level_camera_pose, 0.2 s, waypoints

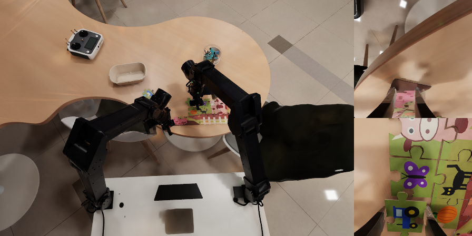R 78 785 423, 0 100 0, 5 0 -100, 45. L -40 789 315, 32 94 12, -36 0 93, 23. Camera 805, -1 92 39, 100 1 0
R519696356500600500505500400045 L490697329532594512464500593023

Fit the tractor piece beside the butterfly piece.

R520696356501600500505500400038 L490697329532594512463500593022
